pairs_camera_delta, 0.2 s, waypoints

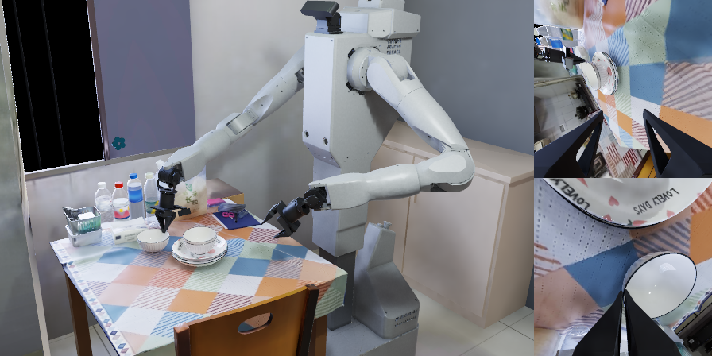R -389 195 1941, -12 98 16, -52 8 -85, 4. L 9 174 1735, -70 55 46, 64 77 5, 59. Base. Camera 911, 0 -94 -34

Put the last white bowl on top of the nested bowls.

R: position x=+6 y=-11 z=+1 rotation rx=+1.1 ry=-0.2 rz=-0.9 grip=-4 | L: position x=+0 y=+0 z=+0 grip=+1 | base forward=+0 left=+0 turn_left=+0.0
